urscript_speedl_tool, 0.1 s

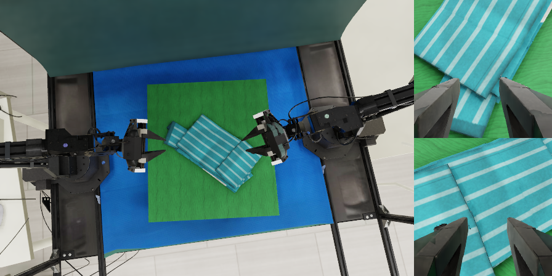R 120 808 137, -78 60 -18, -37 -22 90, 27. L -136 825 138, 82 56 8, -5 21 -98, 27. Camera 1050, 0 98 19, 100 0 0

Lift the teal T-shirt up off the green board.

speedl(in_tool([0.015, -0.026, 0.066, 0.17, -0.63, -0.28]), a=5) # right
rq_move(149) # right
speedl(in_tool([-0.009, 0.003, 0.061, -0.35, -0.38, 0.22]), a=5) # left
rq_move(149) # left
